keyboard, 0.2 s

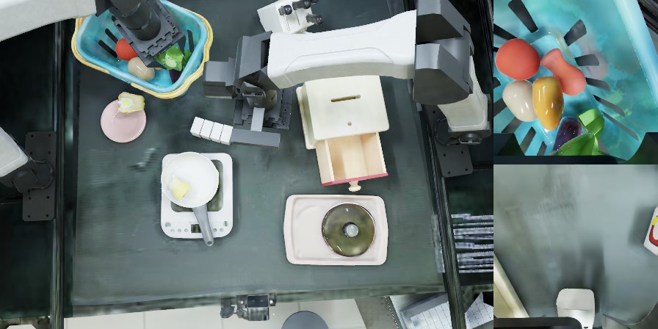R 45 695 251, 12 99 -1, -98 12 14, 65. L -162 639 309, 1 99 16, 80 -11 59, 44. Camera 721, -1 99 13, 100 1 0

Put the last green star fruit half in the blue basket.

R> r1 x1 L> r1 s1 x44
